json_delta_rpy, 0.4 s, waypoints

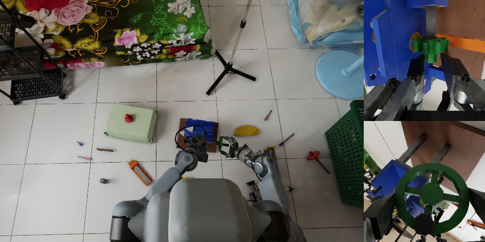R 389 -175 143, 52 63 -57, -79 11 -60, 84. L 413 -31 142, 58 -17 -80, -80 10 -60, 20. Camera 59 51 1515, 32 0 -95, 0 -100 0

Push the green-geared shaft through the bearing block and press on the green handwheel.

{"right": {"position": {"x": -0.3, "y": -0.7, "z": 0.0}, "rotation": {"roll": 0.1, "pitch": 0.1, "yaw": 0.2}, "grip": 0.70}, "left": {"position": {"x": -2.8, "y": -1.9, "z": 1.2}, "rotation": {"roll": 0.1, "pitch": 0.2, "yaw": -0.1}, "grip": 0.19}}
